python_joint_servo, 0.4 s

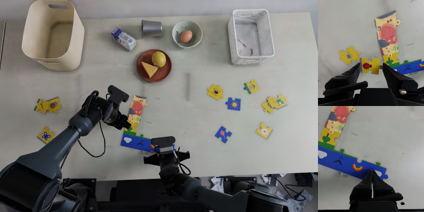R joints 76 107 -46 -40 32 103, 156 -20 16, 39 6 -92, 10 -99 -2, 0. L joints -24 105 -56 -1 47 8, 280 174 46, 2 0 -100, -53 -85 -1, 63. Camera 156 7 834, 21 -1 -98, -1 -100 0
right.servo_j([1.321, 1.859, -0.808, -0.694, 0.557, 1.802])
right.gripper.move(0.000)
left.servo_j([-0.423, 1.833, -0.980, -0.018, 0.819, 0.141])
left.gripper.move(0.063)

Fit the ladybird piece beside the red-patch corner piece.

right.servo_j([1.319, 1.874, -0.816, -0.673, 0.567, 1.785])
left.servo_j([-0.517, 1.946, -1.141, -0.018, 0.881, 0.418])
left.gripper.move(0.061)
